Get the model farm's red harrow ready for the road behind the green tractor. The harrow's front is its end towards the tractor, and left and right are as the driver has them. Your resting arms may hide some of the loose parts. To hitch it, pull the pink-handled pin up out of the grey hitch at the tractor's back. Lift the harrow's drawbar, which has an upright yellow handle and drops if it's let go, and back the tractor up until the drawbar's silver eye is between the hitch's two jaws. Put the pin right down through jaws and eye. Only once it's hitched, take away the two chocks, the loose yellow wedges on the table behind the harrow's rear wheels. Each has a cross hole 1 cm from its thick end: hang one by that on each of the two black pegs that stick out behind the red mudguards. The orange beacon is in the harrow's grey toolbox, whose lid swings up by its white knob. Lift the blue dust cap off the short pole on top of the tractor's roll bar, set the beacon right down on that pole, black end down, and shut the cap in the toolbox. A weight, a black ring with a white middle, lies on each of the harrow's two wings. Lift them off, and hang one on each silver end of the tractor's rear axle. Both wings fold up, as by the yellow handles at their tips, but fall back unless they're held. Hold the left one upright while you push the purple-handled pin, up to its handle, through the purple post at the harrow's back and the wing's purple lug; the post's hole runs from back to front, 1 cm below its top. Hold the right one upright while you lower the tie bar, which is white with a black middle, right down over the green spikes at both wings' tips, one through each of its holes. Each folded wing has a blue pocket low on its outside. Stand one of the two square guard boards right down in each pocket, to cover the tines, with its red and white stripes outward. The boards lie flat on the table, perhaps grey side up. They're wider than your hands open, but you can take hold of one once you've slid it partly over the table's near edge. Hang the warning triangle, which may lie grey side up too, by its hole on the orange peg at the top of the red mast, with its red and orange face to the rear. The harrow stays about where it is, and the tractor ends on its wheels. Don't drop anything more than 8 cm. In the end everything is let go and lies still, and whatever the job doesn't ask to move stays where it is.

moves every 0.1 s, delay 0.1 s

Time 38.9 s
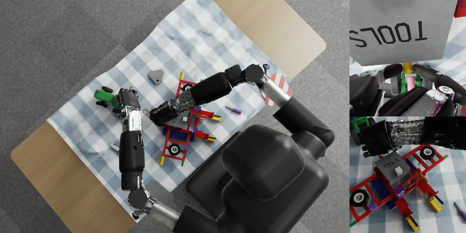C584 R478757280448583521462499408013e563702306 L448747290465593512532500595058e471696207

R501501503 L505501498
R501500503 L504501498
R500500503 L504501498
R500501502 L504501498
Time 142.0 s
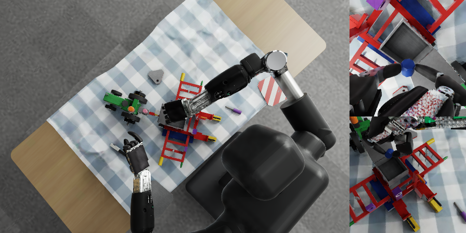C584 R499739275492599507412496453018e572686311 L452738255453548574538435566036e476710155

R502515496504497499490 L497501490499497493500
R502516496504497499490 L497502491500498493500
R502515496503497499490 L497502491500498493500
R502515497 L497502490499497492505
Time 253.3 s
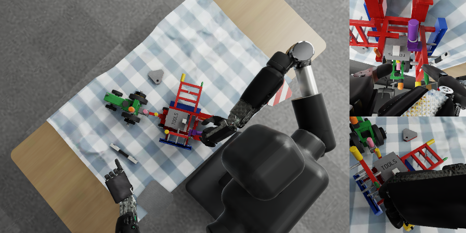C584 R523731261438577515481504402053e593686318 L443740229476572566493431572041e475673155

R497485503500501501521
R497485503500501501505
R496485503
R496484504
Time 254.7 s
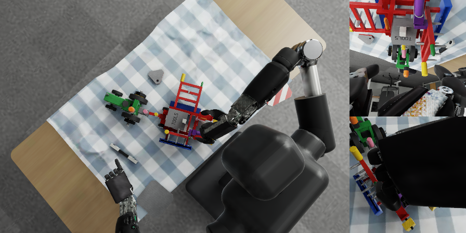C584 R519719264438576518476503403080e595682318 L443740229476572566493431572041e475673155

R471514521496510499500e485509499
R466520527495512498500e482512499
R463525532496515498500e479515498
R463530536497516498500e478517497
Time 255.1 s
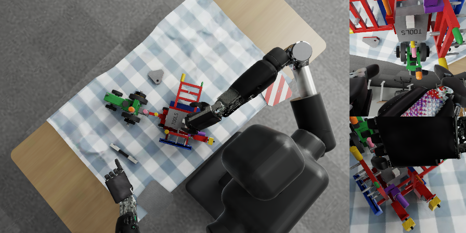C584 R507725274442578523461498408080e589686317 L443740229476572566493431572041e475673155

R464534538497516498500e478518496
R468537539498516498500e478519494
R473538538500516498500e479520494
R478537535500515498500e481519493
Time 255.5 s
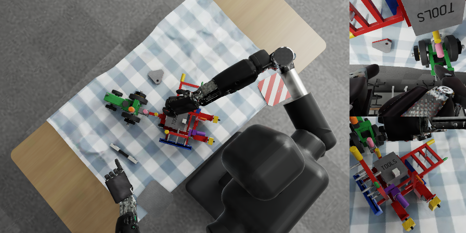C584 R493739290451581533440497420080e580693315 L443740229476572566493431572041e475673155

R483534531501513498500e484517493
R488528525501510498500e487515494
R492522518501507499500e491512495
R496514510501504499500e494507497
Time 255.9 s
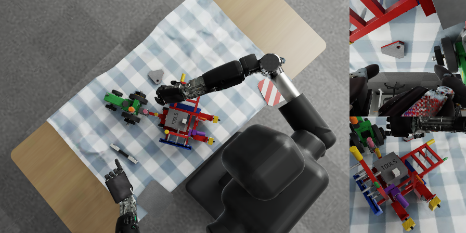C584 R486751303460581542427499432080e574699313 L443740229476572566493431572041e475673155

R499506503e497503498
hold
hold
hold
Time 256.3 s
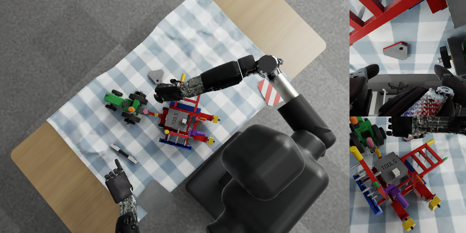C584 R486753305461581544425500433080e573701312 L443740229476572566493431572041e475673155

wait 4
R498504504500500500496
R497508509
R497509511
R497509511
R497509511
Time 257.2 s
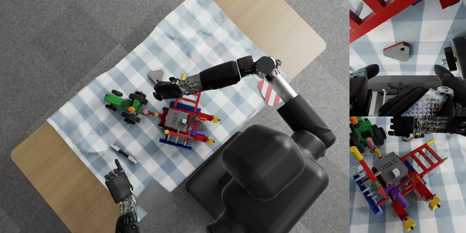C584 R484756308461581543425500433080e572702312 L443740229476572566493431572041e475673155

R498507508
R498507508
R497508509
R497510511
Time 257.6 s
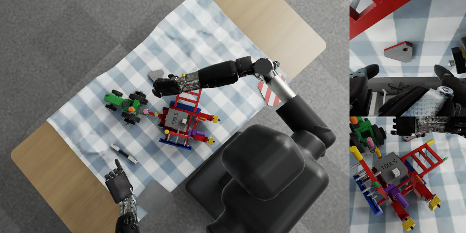C584 R483759312461581543425500433080e571704311 L443740229476572566493431572041e475673155

R497510510
R497510510
R497509510
R498506507
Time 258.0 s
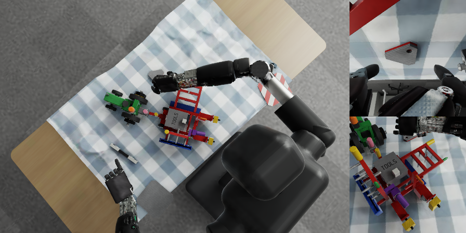C584 R482763316461581543425500433080e569706309 L443740229476572566493431572041e475673155

R498506506500500501493
R498507506500500501493
R498507507
R498506506
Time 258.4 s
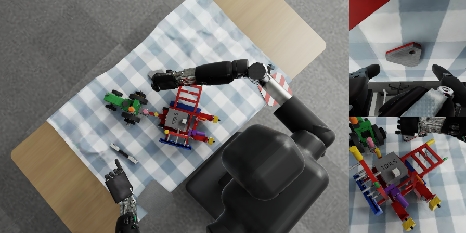C584 R481766319461581544425499434075e568708308 L443740229476572566493431572041e475673155

R498506505
R498506504
R499505504
R499505504
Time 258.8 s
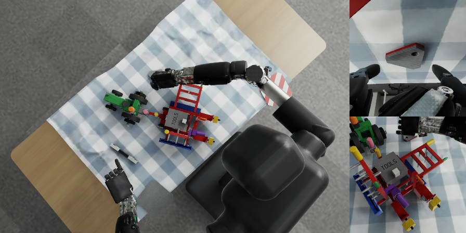C584 R480768321461581544425499434075e566710307 L443740229476572566493431572041e475673155

R499504504
R499503503
R499504502
R499504501
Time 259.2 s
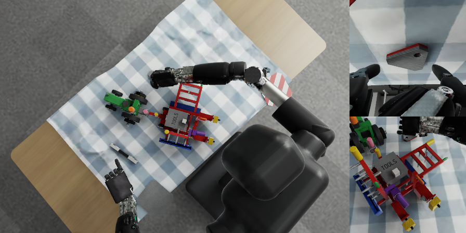C584 R480769323461581544425499434075e566711306 L443740229476572566493431572041e475673155

R499504500
R499504501
R499504501
R500503501
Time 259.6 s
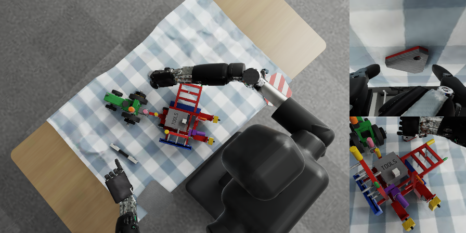C584 R479771323461581544425499434075e565712305 L443740229476572566493431572041e475673155

R500503500
R499504501
R499504501
R499504501
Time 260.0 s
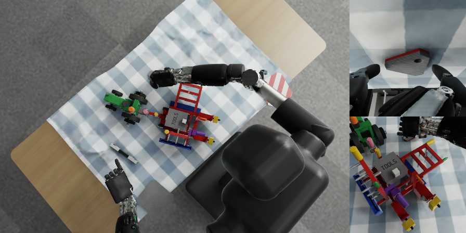C584 R479773323461581544425499434075e564713304 L443740229476572566493431572041e475673155

R499504500
R500502500500500500473
R500500500500500500473
R500500500500500500490
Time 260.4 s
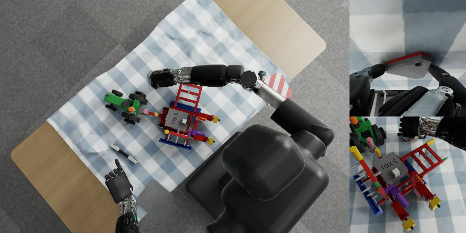C584 R479774323461581544425500434061e564714303 L443740229476572566493431572042e475673155

R500500500500500500490
R500500500500500500490
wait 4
R500494500
R500488500
R500488502
R501489500500499501490
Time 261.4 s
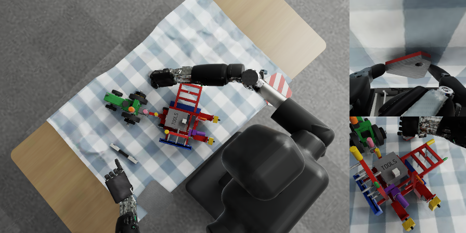C584 R479771323461581544425500434061e564712304 L443740229476572566493431572042e475673155

R503487498499498502490
R503488499
R501494501
R500497501
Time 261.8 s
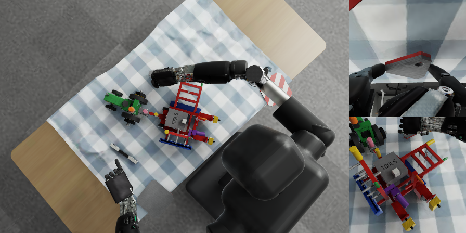C584 R480768323459581542427498432061e567710307 L443740229476572566493431572042e475673155

R500498501
R499498501
R499498501
hold
hold
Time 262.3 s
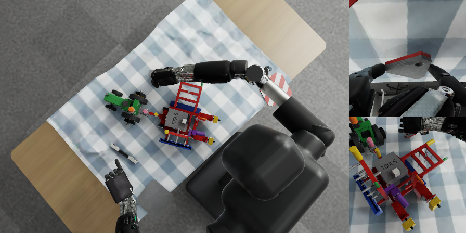C584 R480767323459581542426498432061e567710307 L443740229476572566493431572042e475673155

hold
R501497500e502498502
R503488501498498502490e508494506
R507476504496497504490e516487512
R511464505494497506490e523481516
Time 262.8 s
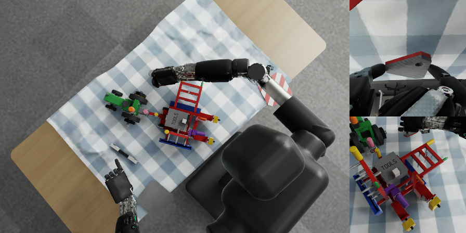C584 R481764323457581539428495431061e569707309 L443740229476572566493431572042e475673155

R515453503493495508490e530477518
R519443500493493509490e537474518
R524436496493492511490e541472516
R528433491494491512490e545472513
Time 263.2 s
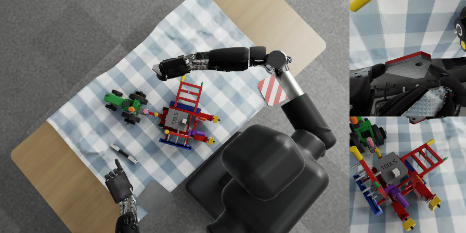C584 R488743323444579527436479426061e582698316 L443740229476572566493431572042e475673155

R532433487496490511490e547474508
R534435482497490511490e547476504
R535440479498490511490e545479500
R534449478500491509490e541482497
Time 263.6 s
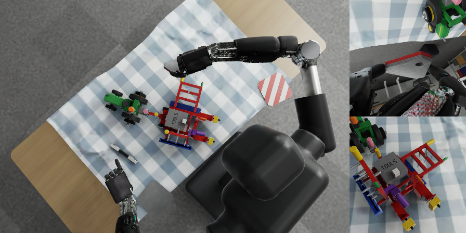C584 R501716316429569512452465420061e601688319 L443740229476572566493431572042e475673155

R530460480501492507490e534486495
R524472483501494505490e526491495
R515484490500497503490e516495497
R506494496e506498499
